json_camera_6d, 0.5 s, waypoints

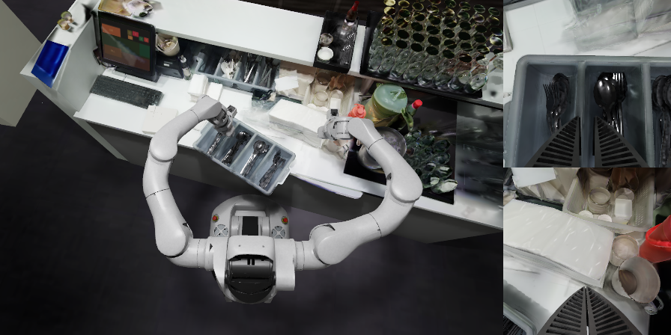R 352 -173 1341, -1 -6 100, 100 3 1, 0. L -119 -179 1414, 8 14 99, 85 51 -14, 18. Camera 1393, 1 -36 -93
{"right": {"position": [0.352, -0.173, 1.341], "rotation": [0.033, -0.997, -0.063, 0.999, 0.032, 0.008], "gripper": 0.000}, "left": {"position": [-0.119, -0.179, 1.414], "rotation": [0.523, -0.849, 0.076, 0.849, 0.510, -0.138], "gripper": 0.018}}

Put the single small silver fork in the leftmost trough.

{"right": {"position": [0.351, -0.173, 1.341], "rotation": [0.032, -0.997, -0.064, 0.999, 0.032, 0.008], "gripper": 0.000}, "left": {"position": [-0.072, -0.160, 1.418], "rotation": [0.537, -0.832, 0.140, 0.843, 0.525, -0.118], "gripper": 0.018}}
